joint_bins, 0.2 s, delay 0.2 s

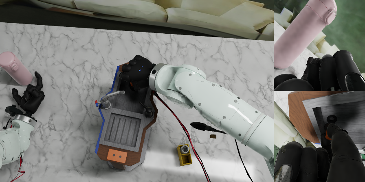R joints 2 -56 -14 -88 -13 -11 13, 508 13 255, -31 34 -89, -79 -61 4, 11, tips 22 -139 182, 14 -157 180, -10 -138 116, 11 -132 107, 20 -121 92. L joints 28 -53 61 -52 123 45 -56, 553 445 89, 71 71 -1, 71 -71 0, 85, tips -37 105 195, -31 207 200, -10 135 108, 3 134 100, 19 124 93. Camera 168 -31 1122, 34 3 -94, 8 -100 0

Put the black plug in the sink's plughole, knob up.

127 127 127 129 127 128 127 0 128 128 128 128 128 128 128 128 128 128 128 128 128 128 128 128 128 128 128 128 128 128 227 128 128 128 128 128 128 128 128 128 128 128 128 128 128 128
